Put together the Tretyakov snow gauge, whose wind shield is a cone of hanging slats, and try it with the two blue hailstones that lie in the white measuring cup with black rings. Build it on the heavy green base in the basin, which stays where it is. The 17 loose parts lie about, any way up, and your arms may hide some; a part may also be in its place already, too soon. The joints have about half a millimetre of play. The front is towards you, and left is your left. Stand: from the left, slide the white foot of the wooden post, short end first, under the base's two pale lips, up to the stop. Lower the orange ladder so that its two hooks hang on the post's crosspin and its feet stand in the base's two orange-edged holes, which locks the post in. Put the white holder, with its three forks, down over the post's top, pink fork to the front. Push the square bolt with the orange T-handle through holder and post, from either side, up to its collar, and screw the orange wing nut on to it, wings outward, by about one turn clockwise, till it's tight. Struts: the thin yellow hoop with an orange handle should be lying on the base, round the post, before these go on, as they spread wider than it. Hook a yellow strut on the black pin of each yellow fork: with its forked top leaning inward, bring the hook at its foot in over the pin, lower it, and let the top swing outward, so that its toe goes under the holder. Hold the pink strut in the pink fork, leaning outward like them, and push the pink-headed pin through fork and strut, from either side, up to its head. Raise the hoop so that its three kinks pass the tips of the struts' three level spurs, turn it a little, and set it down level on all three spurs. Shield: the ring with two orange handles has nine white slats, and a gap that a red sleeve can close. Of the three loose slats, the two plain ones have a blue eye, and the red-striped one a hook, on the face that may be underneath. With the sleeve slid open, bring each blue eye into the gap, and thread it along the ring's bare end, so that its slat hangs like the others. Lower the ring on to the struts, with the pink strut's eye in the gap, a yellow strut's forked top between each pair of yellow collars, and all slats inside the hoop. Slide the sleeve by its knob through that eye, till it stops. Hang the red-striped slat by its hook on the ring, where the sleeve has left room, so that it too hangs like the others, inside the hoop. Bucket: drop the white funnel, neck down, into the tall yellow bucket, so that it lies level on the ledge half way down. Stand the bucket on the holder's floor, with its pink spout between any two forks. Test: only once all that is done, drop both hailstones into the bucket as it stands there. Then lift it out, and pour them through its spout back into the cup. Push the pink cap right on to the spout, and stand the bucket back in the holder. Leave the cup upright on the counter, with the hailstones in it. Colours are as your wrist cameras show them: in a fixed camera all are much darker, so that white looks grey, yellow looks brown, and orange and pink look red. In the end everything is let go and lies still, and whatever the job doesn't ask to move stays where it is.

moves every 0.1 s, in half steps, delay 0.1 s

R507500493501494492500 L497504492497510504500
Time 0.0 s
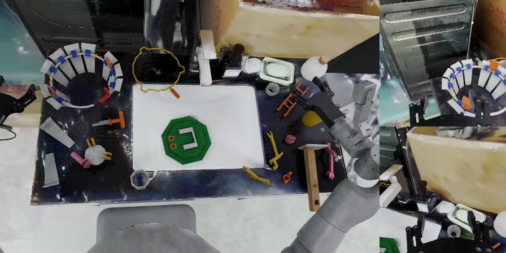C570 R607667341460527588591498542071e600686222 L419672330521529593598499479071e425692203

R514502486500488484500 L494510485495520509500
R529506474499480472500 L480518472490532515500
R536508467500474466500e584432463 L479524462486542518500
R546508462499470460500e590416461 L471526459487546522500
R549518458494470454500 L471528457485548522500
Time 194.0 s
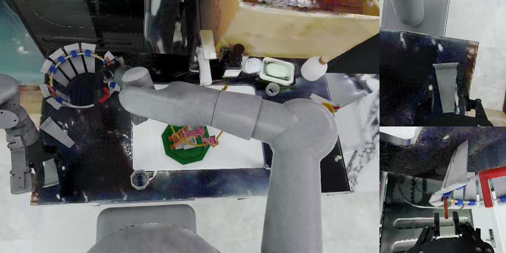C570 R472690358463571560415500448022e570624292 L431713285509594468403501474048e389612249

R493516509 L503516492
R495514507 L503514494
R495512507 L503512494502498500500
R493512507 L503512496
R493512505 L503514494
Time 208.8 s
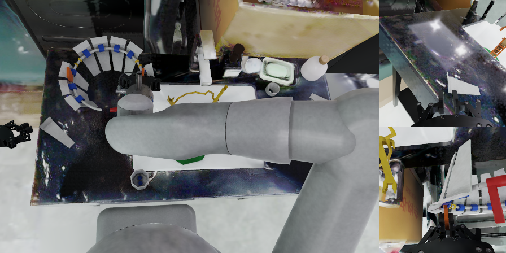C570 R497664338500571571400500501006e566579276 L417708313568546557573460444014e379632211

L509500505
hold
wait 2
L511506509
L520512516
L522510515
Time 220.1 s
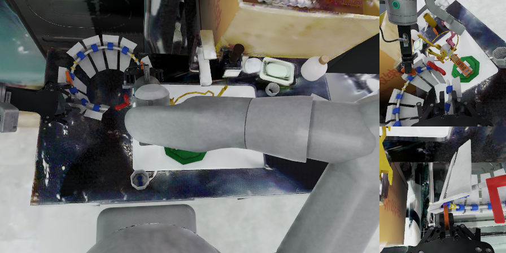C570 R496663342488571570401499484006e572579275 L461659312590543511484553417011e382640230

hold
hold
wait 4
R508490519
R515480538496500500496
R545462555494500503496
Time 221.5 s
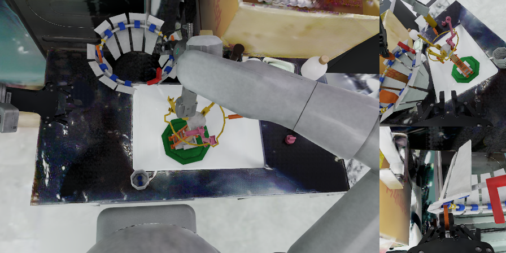C570 R517650355485575564402497480006e591581268 L461660312590543511485553417011e382639229

R615458468500498504496 L514498498498494498510
R613460454504500503496 L530498496494490499510
R605470433506500501496e608562414 L549504488490486497507
R599476421508500501496e604584413 L565504486487482496500
R583492409508500501496 L576506480486480498500
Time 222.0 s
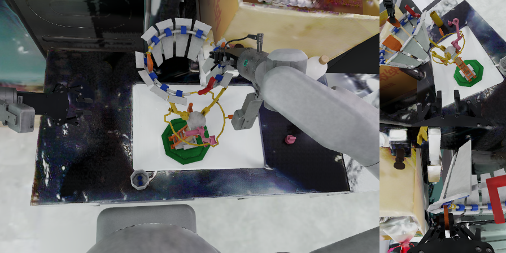C570 R545642344484574565402498479006e617591251 L468659311589542517494549413021e381637227

R575502402508502499496 L584504479483478496500
R543542428 L586502477483478496500
R515576460e530590466 L584504478483478496500
R501590478e514562486 L578502478487480496500
R500592486 L570502479487484496500
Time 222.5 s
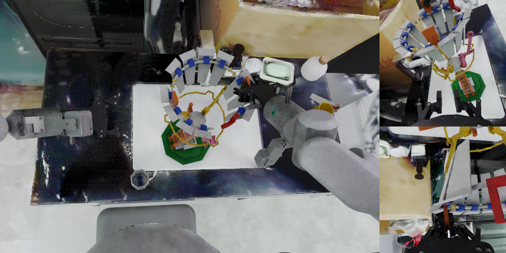C570 R558650328486570570402501479006e631612235 L489660308585542531516536408021e381638227

R497570490 L554500483490488497500
R497552492 L545500486494492497500
R497528494 L525500493
R497512494 L509500495
R498504498
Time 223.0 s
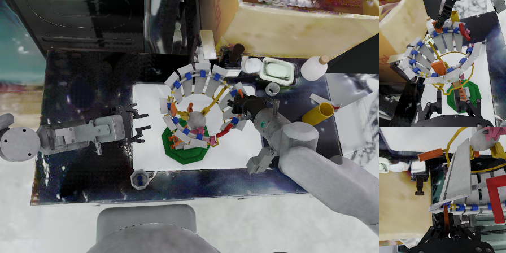C570 R558663327485571569402500480006e632617233 L499660305583542536525529408021e383641232

R498504498
R498502498
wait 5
R500506498500500502496
R500510498
R500514496
R500512496500502500496
R500514498
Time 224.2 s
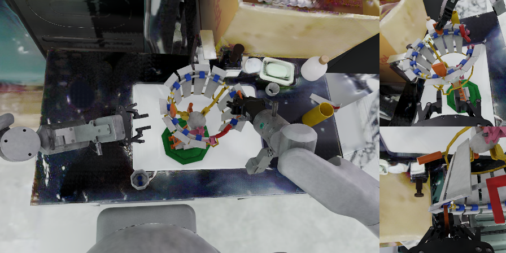C570 R558664327485571569402499480006e632618233 L499660305583542536525529408021e383641232

R502516498
R500516498
R500516498
R500512498
R500512496
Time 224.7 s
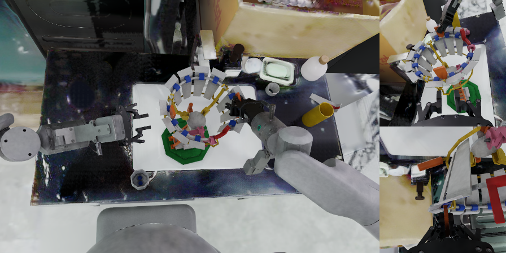C570 R559667327485571569402499480006e632618233 L499660305583542536525529408021e383641232

R498512498
R498510498
R500506498
hold
hold
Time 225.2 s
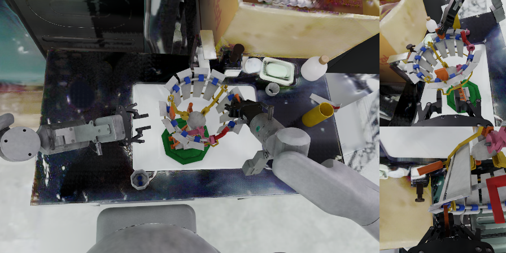C570 R558669327485571569402499480006e632618233 L499660305583542536525529408021e383642232

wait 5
L520502498496494500500
L539502493492488499500
L563500484490486497500
L570502483487482496500
L562500480491488495500
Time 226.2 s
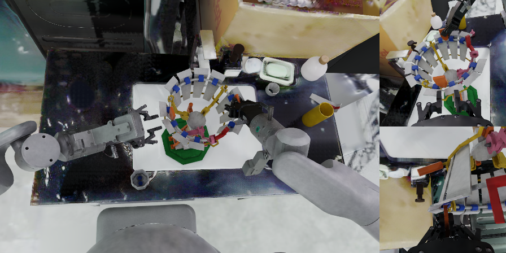C570 R558669327485571569402499480006e632618233 L507661305579544543536522410021e387647239

L562500480492488497500
L568504483488482498500
L578500478487482496500
L548498484496490497500
L548498482496490497500
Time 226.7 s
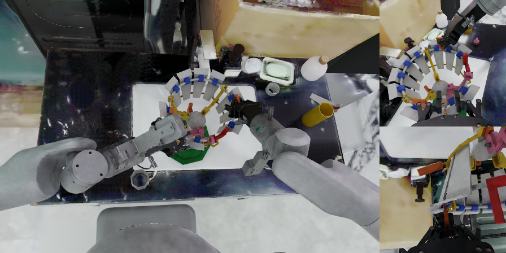C570 R558669327485571569402499480006e632618233 L523662302573547549550512414021e403659256

L559502487490482497500
L576502477487486496500e600530556
L547500488494492497500e553502538
L535500494496492499500
L534506500494490499500
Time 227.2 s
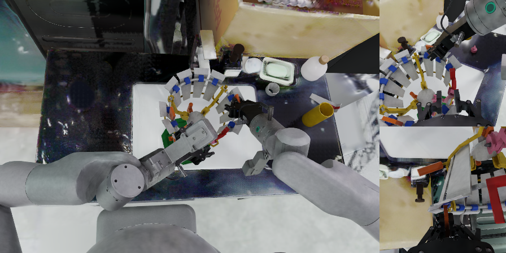C570 R558669327485571569402499480006e632618233 L535662299568549554560504420021e420665266

L539504493494494497500
L530506496496492499500
L520504498e520488518
L516506500e504480516
L509506509
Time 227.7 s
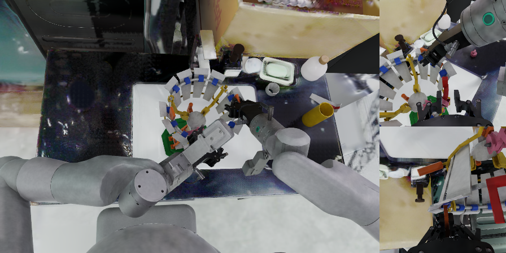C570 R558669327485571569402499480006e632618233 L543663298566550556565500424021e430666270

L507510511
L509508509
L509508507
L509508507
L507506505
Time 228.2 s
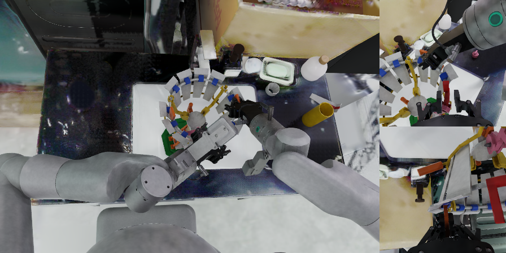C570 R558669327485571569402499480006e632618233 L545665301565550557565501424021e431664271

L502502502e497488506
Le497488506
hold
hold
hold
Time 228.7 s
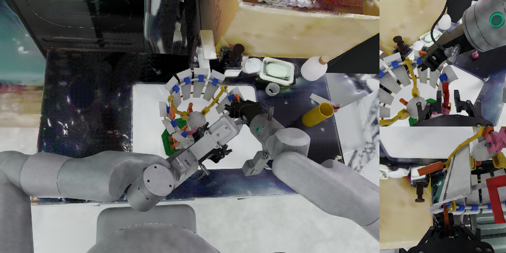C570 R558669327485571569402499480006e632618233 L546665301565550557565501424021e431663272

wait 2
R500500500500500500506 L509508509
L520516518
L523518519
L520516516
L516514514
L516512512
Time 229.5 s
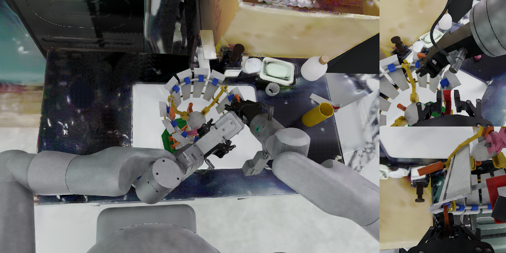C570 R558669327485571569402499480006e632618233 L550669305565550557565501424021e433663272

L509506507498500500495
L504500501498500500495
L502498500500500500492
L502498500500500500492
L500498500500500500493
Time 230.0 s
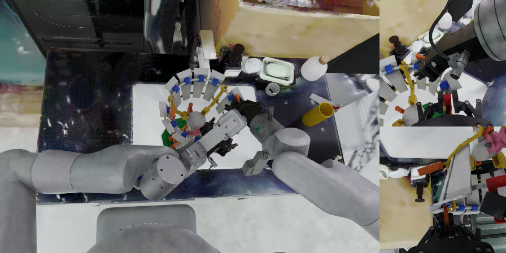C570 R558669327485571569402499480006e632618233 L551670306565551556565500424014e434663273

L502498498500500500495
L502498498500500500495
L502498498500500500495
L501498496500504500506
L500498496500506500500
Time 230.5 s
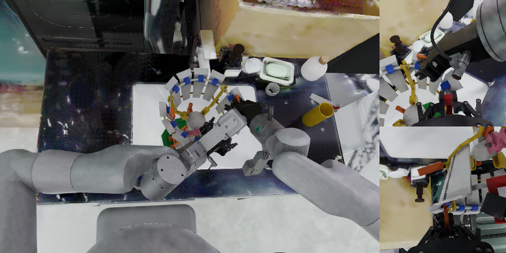C570 R558669327485571569402499480006e632618233 L551670306565551557566501424012e434663273

L499498494500508500500
L497498494500508500500
L497498494500508498500
L497498492502508498500
L497498492500508500500
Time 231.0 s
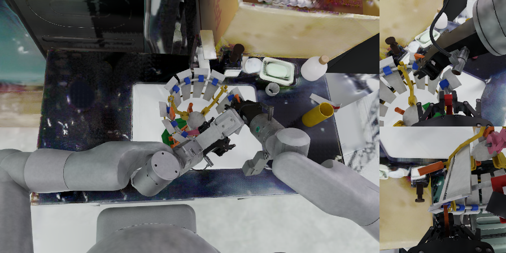C570 R558669327485571569402499480006e632618233 L550670306568551552561500421012e430662272

L497498492500508500500
L497498494500508500500
L497498494500508500500
L497498494500508500500
L495498493500508500500
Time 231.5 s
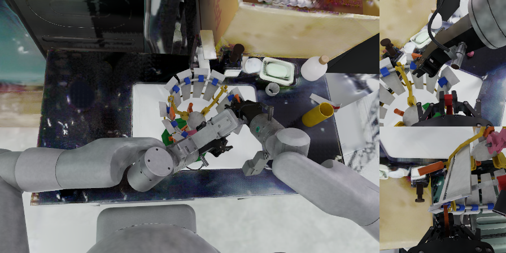C570 R558669327485571569402499480006e632618233 L549670305572551548555500417012e427660272

L495498493500508500500
L497498492500510500500
L497498494500510500500
L497498494500508500500
L497498494500508500500
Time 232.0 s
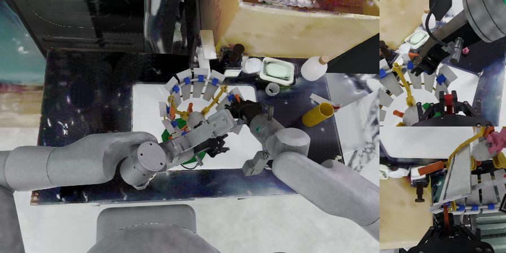C570 R558669327485571569402499480006e632618233 L548670304575551543549500413012e423658271

L495498495500508500500
L497498494500506500500
L497498494500506500500
L497498494500506500500
L498498496500506500500
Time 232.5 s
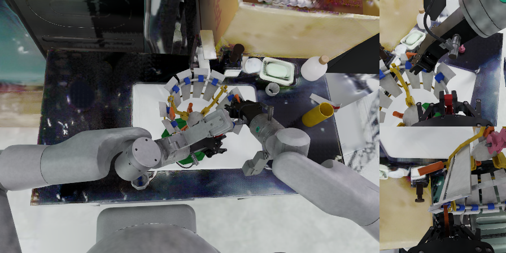C570 R558669327485571569402499480006e632618233 L547670303577551538545500410012e420656271

L500498496
L501500496
L501500496
L501500496
L501500496
L501500496
L501500496
L501500496
L501500496
L501500496
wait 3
R500500500500500500514 L502500498500502500514
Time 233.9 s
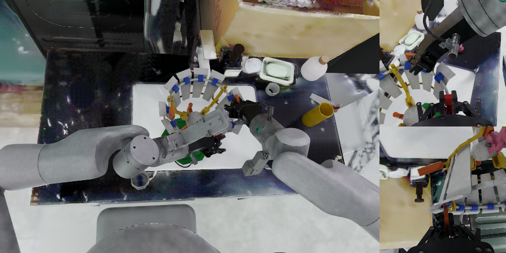C570 R558669327485571569402499480006e632618233 L546670303578551537543501410012e419656271

R500500500500500500510 L502500498500502500510
R500496502502500500506 L499500504500498500506
R500496502 L497500506
R500496502 L497500506
R498496500 L499500506
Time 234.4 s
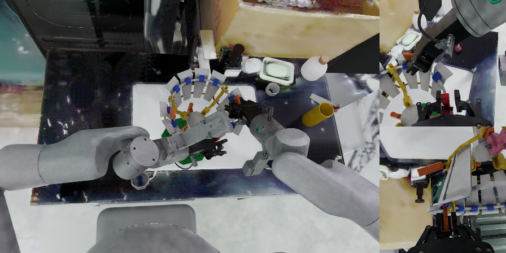C570 R559670327485571569402499480016e632618233 L547670301578551536542500409022e419656271

R498496500 L499500508
R498496500 L497500508
R499478504 L484490500
R499460506 L471482494
R510436515 L459474493
R518424516 L455472492
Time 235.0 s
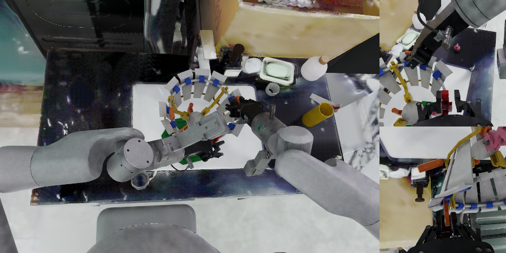C570 R559666326485572568402499480016e632619232 L543668299578551535541499409022e416655269

R563434518507508505500 L472482499
R603450519507514507500 L491494507
R623470515503520512500 L497498506
R625478515506522513500 L497500506
R625490513506522513500 L497500508
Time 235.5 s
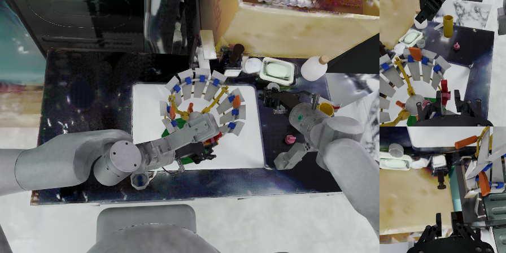C570 R580656329489571570401496489016e633629222 L539665298578551536542500409022e412654267

R624498511506522513500e495530444 L497500508
R624506511504522514500e494512448 L497500508
R630530506499524510500 L497500508
R626534507499526512500 L497500508
R622532507502526514500 L497500508
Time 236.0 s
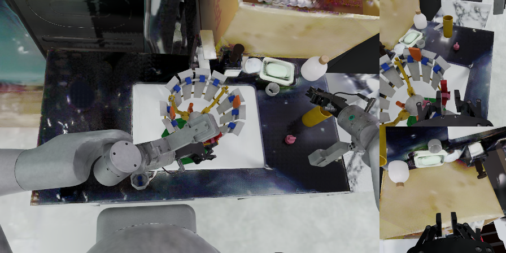C570 R612659332496568573401486508016e632637210 L539665298578551536542500409022e412654267

R620540507504526514500e497490474 L497500506
R618546508504526514500e500480480 L499500504
R615564504499526510500
R609568505499526512500
R599574506502526514500
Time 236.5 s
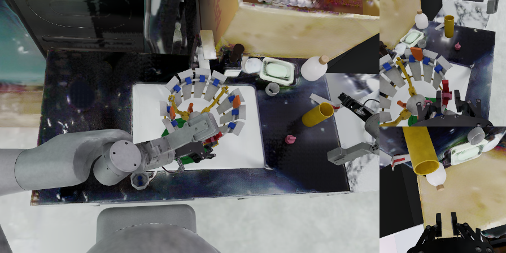C570 R642671334505567575408474530016e632636207 L539665298578551536542500409022e412654267

R596578508503528512500
R584590508501526512500e507468525
R571596507501524512500e509462537
R546602500497520506500
R524598499499516506500
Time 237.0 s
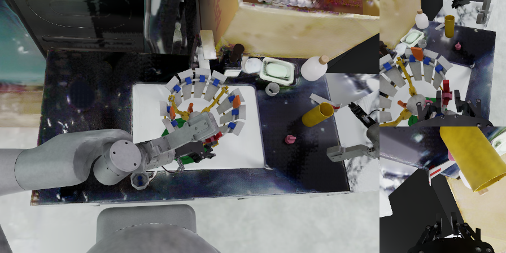C570 R663693336515566574422463549016e633631212 L539665298578551536542500409022e412654267

R506568519500508504500
R504546530
R499516528
R499502512
R499496506
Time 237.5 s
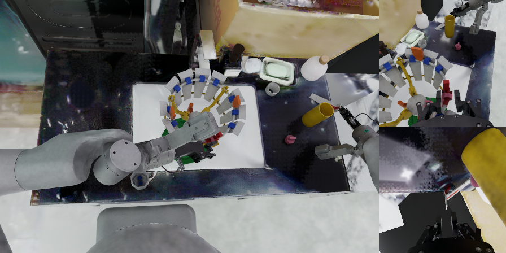C570 R665707339518567572425461554016e634627223 L539665298578551536542500409022e412654267

R499494506
R499494504
R499494504
R499494506
R499494506
R499494504
R499494504
R499494504
R499494504
R499494504
R502502518504498500500
R503512528
R505518522
R502516518500498496500
R504512516
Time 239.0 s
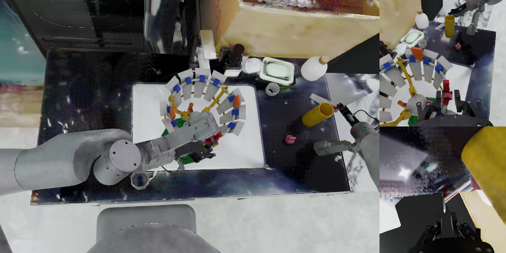C570 R666709343517565574425460553016e633625228 L539665298578551536542500409022e412654267

R502512514
R501510512
R501510512e498510512
R501510512502498498500e498512512
R504522501
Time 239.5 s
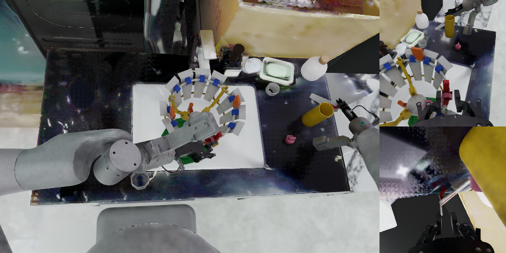C570 R667710348518564575424460552016e632625234 L539665298578551536542500409022e412654267

R504516498
R500502504500500500485
R500502502500500500485
R498502502500500500493
hold
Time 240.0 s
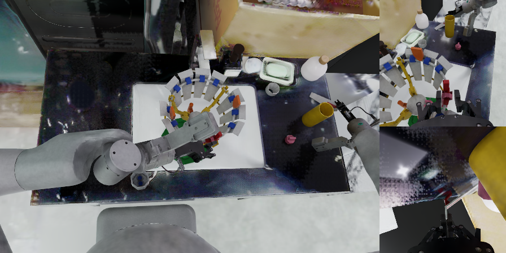C570 R667713348518564574424461552002e632626235 L539665298578551536542500409022e412654267

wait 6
R502476498
R502454498
R505420479505510509500
R507402457508520517500
R514408436513534527500
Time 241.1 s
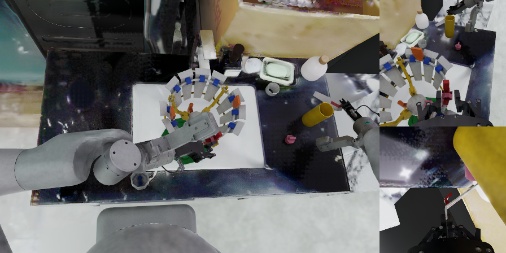C570 R667704344518566573427459555002e633626227 L539665298578551536542500409022e412654267

R515420426514544534500
R514444420509546537500
R513456424508546535500e487504425
R507472425504546536500e486498437
R502492417496544535500
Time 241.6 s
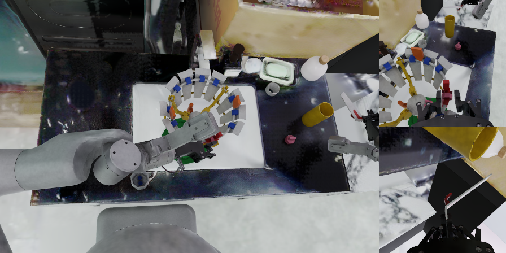C570 R669689325526568569470438573002e632630203 L539665298578551536542500409022e412654267

R496500418495544537500
R488498423495542537500
R478502424493542537500
R469504425491542537500e488488465
R457508429489538540500e488482471
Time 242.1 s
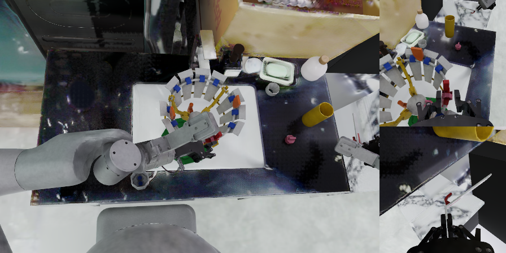C570 R665691304524582552523443579002e628631192 L539665298578551536542500409022e412654267

R452516423483536538500
R443514428483536538500
R432510436483536540500
R420506441481534543500e494470487
R415502446481532543500e495460489
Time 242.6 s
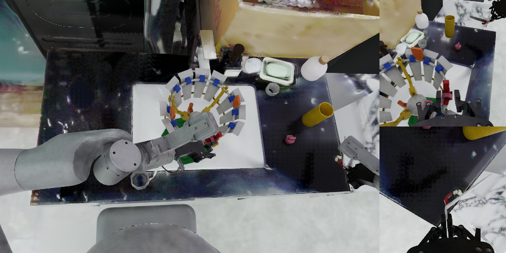C570 R649695286503594533567473570002e626629187 L539665298578551536542500409022e412654267

R410502443477528541500
R403498450477528543500
R397488462477526543500e500468502
R393482467477524545500e500460504
R393480469473522544500
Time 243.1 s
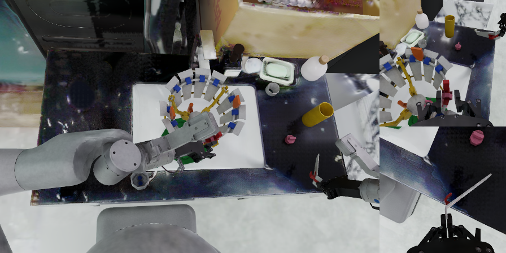C570 R622693274469594517585519550002e625622186 L539665298578551536542500409022e412654267

R388472476473522546500
R388462490478520547500
R389456498478518547500e508482517
R392450507478518547500e511480527
R400454504473516546500
